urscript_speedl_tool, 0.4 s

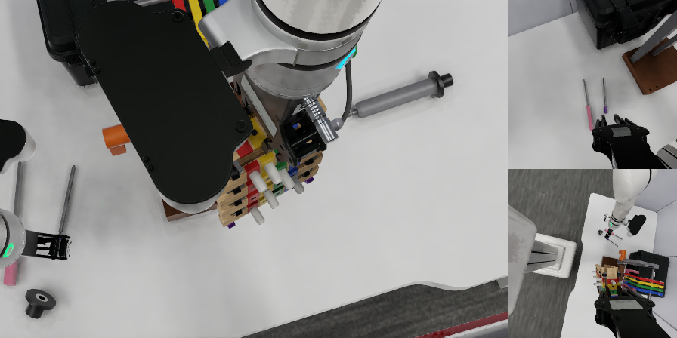R 9 459 200, -9 99 11, -51 -14 85, 23. L -240 763 180, 2 98 18, 100 0 -10, 28. Camera 822, 0 94 34, 100 0 0

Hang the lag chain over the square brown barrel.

speedl(in_tool([0.002, 0.030, -0.002, -0.04, -0.01, 0.21]), a=5) # right
rq_move(218) # right
speedl(in_tool([0.000, 0.000, 0.000, 0.00, 0.00, 0.00]), a=5) # left
rq_move(136) # left
